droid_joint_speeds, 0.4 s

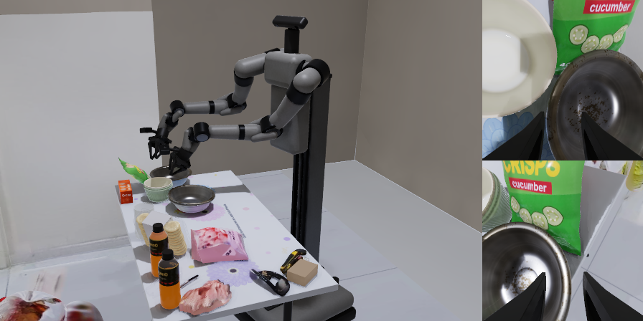R joints 16 43 27 -106 24 51 -48, 478 -403 108, 57 38 -73, 25 -92 -29, 32. L joints 18 -33 -30 -83 -3 61 11, 483 -222 99, 36 -48 -80, -31 -87 39, 32. Torso joints 695. Base. Camera 1308 1484 828, -54 -77 -34, -82 57 0

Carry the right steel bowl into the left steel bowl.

[-0.03, -0.11, -0.19, 0.27, -0.12, -0.28, 0.00, 0.64, -0.05, 0.01, 0.14, 0.33, -0.07, -0.30, -0.13, 0.63, 0.000, 0.000, 0.000, 0.000]
